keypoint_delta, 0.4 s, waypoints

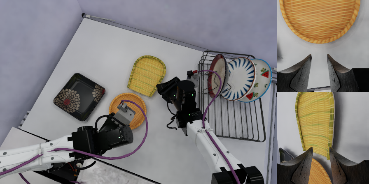R 103 690 267, -21 55 81, 65 70 -31, 31. L -102 688 82, 21 84 51, 80 15 -58, 31. Camera 774, 0 94 33, 100 0 0

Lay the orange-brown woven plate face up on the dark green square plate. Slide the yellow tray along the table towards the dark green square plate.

R529531528497503498502508493 L535504480444521493469488515
